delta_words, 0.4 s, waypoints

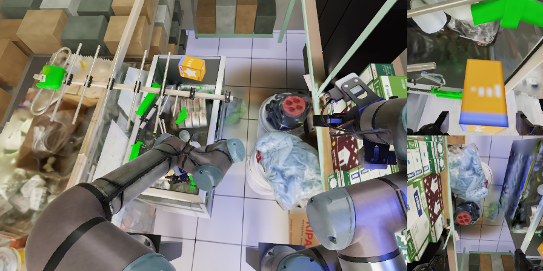R 300 566 274, 4 89 46, -100 2 5, 88. L -195 884 257, -82 57 2, 1 5 -100, 87. Camera 984, -6 92 39, 100 6 0

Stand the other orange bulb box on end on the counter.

L right 54 up 164 away 91 tipnear 2 cw 5 tipright 8 open 1
